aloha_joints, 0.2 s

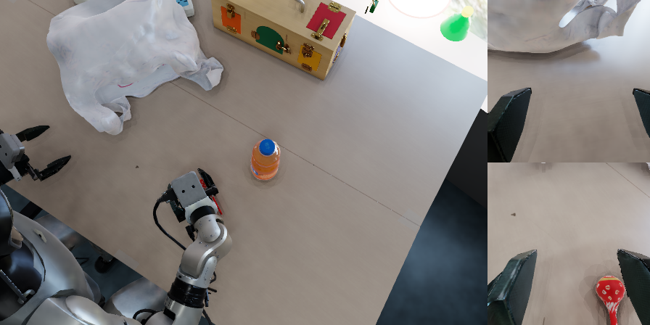R joints -24 -30 11 -7 9 27 56, 296 -48 57, 34 82 -46, 93 -37 3, 63. L joints 45 14 18 -32 -20 -3 -28, 171 217 55, 95 -15 -27, -16 -99 -1, 82. Camera 188 -305 971, 22 20 -95, 66 -75 0
[0.787, 0.237, 0.320, -0.562, -0.358, -0.060, -0.486, 1.00, -0.422, -0.518, 0.194, -0.115, 0.163, 0.477, 0.984, 0.77]

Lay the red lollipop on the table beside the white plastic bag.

[0.852, 0.215, 0.362, -0.550, -0.421, -0.125, -0.527, 1.00, -0.393, -0.657, 0.053, -0.184, 0.218, 0.650, 1.014, 0.64]
